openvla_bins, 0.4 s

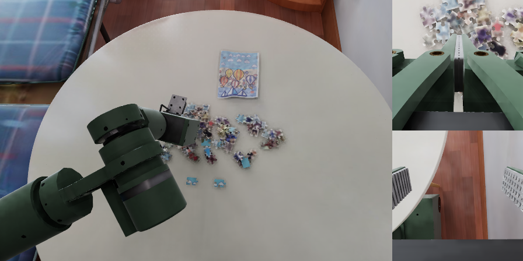R 414 192 407, 8 11 99, 99 11 -9, 85. L -19 -10 645, 18 -1 98, 95 24 -18, 0. Camera 604, -6 -42 -91

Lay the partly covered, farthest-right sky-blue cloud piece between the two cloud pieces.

128 128 128 128 128 128 255 129 129 131 128 128 128 0
